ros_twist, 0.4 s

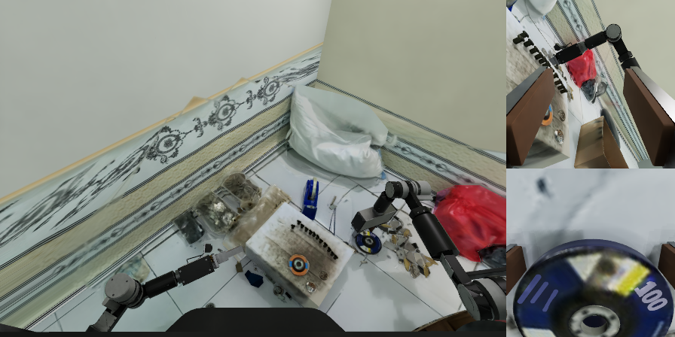R 601 -447 19, 0 0 -100, 32 -95 0, 74. L 429 51 248, 43 -90 -1, -38 -19 90, 38. Base. Camera 134 -1 941, 67 1 -75, 0 -100 -1

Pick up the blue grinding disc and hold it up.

right_twist: {linear: {x: -0.054, y: -0.015, z: 0.001}, angular: {x: 0.00, y: -0.01, z: -0.09}}
right_gripper: {position: 0.074}
left_twist: {linear: {x: 0.000, y: 0.000, z: 0.000}, angular: {x: 0.00, y: 0.00, z: 0.00}}
left_gripper: {position: 0.039}
cmd_vel: {linear: {x: 0.000, y: 0.000}, angular: {z: 0.000}}
